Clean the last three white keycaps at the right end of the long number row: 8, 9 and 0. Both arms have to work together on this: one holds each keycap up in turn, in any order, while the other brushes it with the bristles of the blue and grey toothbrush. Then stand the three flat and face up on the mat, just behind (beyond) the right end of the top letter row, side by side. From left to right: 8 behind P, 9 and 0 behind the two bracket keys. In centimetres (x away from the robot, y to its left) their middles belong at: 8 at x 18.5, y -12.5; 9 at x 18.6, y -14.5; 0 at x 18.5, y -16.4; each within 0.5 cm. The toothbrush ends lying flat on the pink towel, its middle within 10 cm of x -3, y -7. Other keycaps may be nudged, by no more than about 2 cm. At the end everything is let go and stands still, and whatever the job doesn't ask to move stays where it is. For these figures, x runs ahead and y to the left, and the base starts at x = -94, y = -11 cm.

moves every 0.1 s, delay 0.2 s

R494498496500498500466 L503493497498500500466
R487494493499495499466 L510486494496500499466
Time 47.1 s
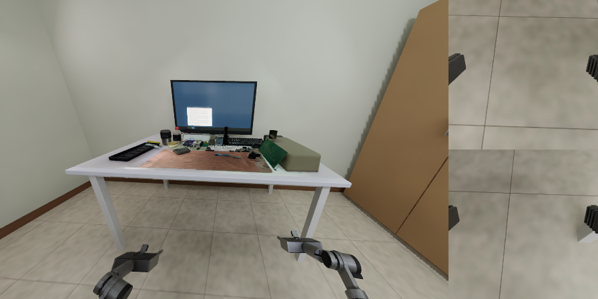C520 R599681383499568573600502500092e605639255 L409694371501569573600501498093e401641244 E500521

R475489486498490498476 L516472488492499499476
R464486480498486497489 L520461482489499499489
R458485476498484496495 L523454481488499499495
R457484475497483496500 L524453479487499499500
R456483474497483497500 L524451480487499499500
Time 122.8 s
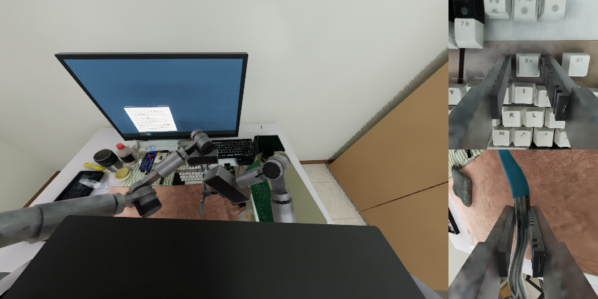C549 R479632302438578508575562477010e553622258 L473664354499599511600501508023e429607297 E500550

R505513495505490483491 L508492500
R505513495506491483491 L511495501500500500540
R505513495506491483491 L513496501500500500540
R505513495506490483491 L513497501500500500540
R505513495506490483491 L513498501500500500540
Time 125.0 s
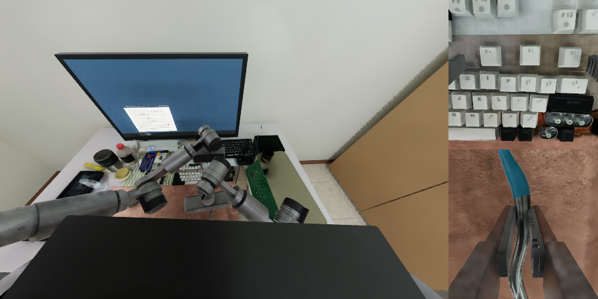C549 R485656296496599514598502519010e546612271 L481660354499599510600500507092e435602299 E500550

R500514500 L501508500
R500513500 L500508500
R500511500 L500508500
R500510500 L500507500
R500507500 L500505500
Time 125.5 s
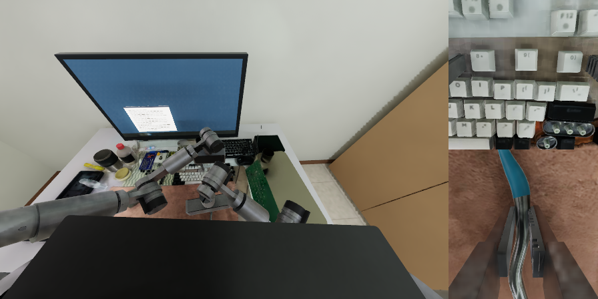C549 R485662296495599514598502519010e548614269 L482663355499599511600500507092e435602298 E500550

R501504500e502499505 L500503500
Re502498505
hold
hold
hold
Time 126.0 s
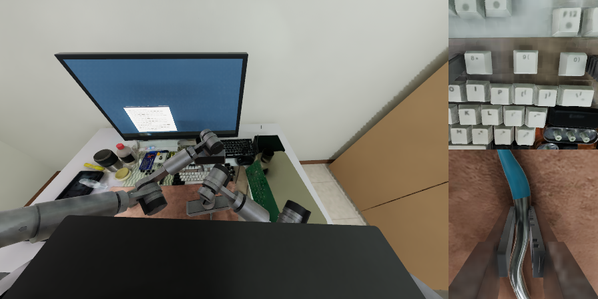C549 R484664295495599513598502518010e549615270 L482665355499599511600500507092e435603298 E500550

L499500500500500500478
L499500500500500500478
L499500500500500500487
hold
R500500500500500499518 L499500500500500500482
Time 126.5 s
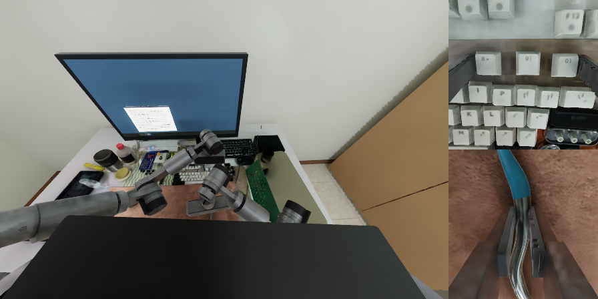C549 R484664295495599513598502518010e549615270 L481665355499599511600500507073e435603298 E500550

R500500500500500499518 L499500500500500500482
R500500500500500500512 L500500500500500500490
hold
hold
hold
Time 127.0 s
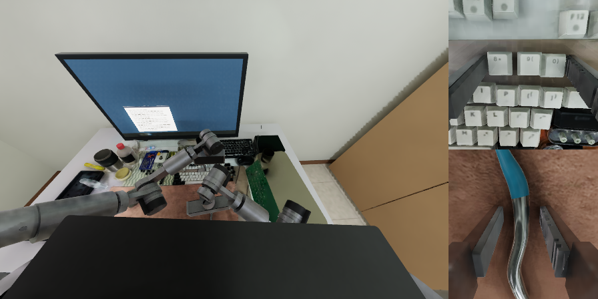C549 R485665295496599513598501518027e549615270 L481665355498599511600501507057e434603298 E500550

hold
R500497500 L500498500500500500510
R500495500 L500496500500500500510
R500491500 L500493500500500500505
R500486500 L500490500
R500480500 L499485499
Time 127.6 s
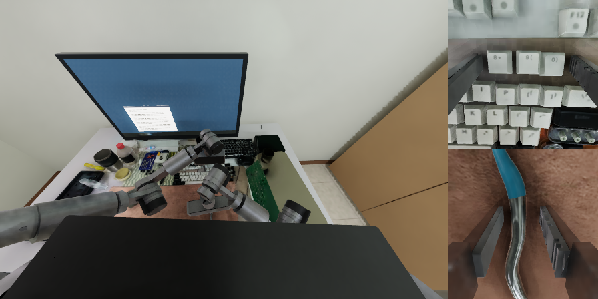C549 R485663295497599513598501518027e548614270 L481664355498599510600501507066e434603298 E500550

R500476500 L498482499
R499472500 L497477498
R499469501e492485513 L496472496
R500477500e495487511 L496471495
R500485500 L496471495
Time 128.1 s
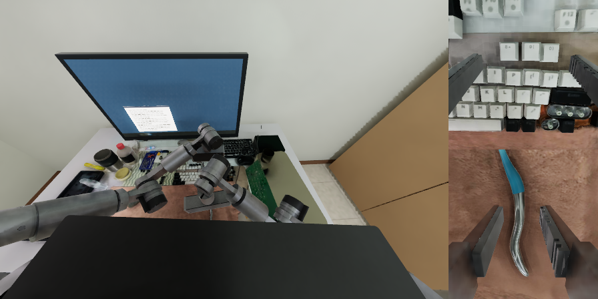C549 R485650295497599513598501518027e545610273 L480654353498599511600501507066e435601299 E500550

R500493500 L497479497
R500498500 L498487498
L499494499
L499498500
hold
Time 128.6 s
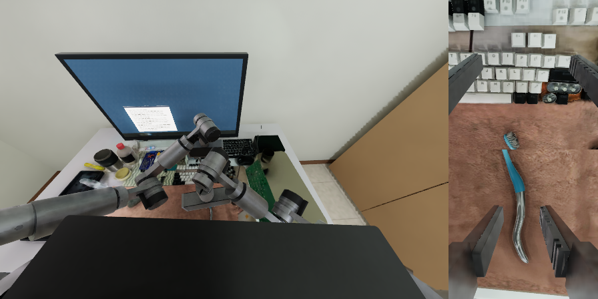C549 R485646295497599513598501518027e544607276 L479644352498599511600501507066e435599301 E500550

hold
hold
hold
hold
hold
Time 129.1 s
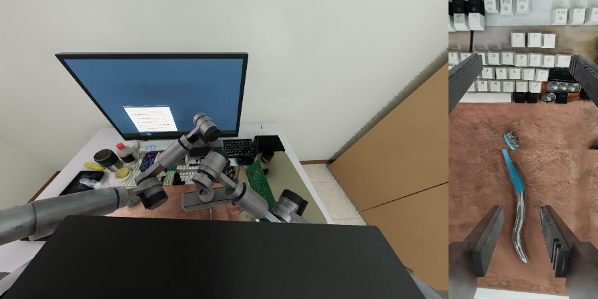C549 R485646295497599513598501518027e544607276 L479644352498599511600501507066e435599301 E500550

hold
hold
hold
hold
hold
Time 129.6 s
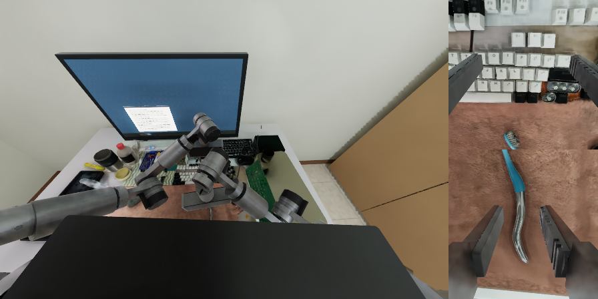C549 R485646295497599513598501518027e544607276 L479644352498599511600501507066e435599301 E500550

hold
hold
hold
hold
hold
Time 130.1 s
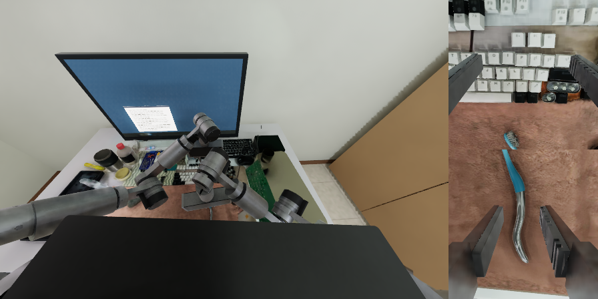C549 R485646295497599513598501518027e544607276 L479644352498599511600501507066e435599301 E500550

done
